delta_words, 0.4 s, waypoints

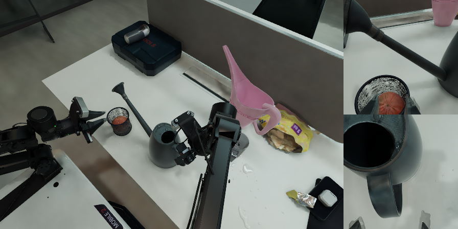R 60 555 245, -31 91 29, 79 8 61, 49. L -241 565 370, 80 28 54, 54 8 -84, 25. Camera 732, 1 83 56, 100 -1 0

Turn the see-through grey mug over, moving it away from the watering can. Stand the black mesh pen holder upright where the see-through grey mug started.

R right 73 up 2 away 15 tipaway 5 cw 18 tipright 1 open 1 L right 13 down 2 tipaway 1 tipleft 8 open 13
